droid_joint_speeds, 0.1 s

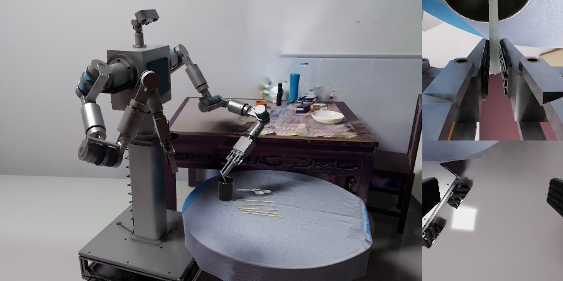R joints 142 -50 -95 -116 66 141 0, 348 -398 351, 22 4 -97, 58 -81 10, 93. L joints -126 -99 110 -48 -55 94 -80, 408 50 152, -40 -67 -63, 86 -51 0, 9. Camera 949 -1612 960, -32 88 -34, 94 34 0

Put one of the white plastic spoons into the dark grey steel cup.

[0.00, 0.00, 0.00, 0.00, 0.00, 0.00, 0.00, 0.01, -0.01, 0.01, 0.03, 0.04, -0.03, -0.03, 0.03, 1.00]
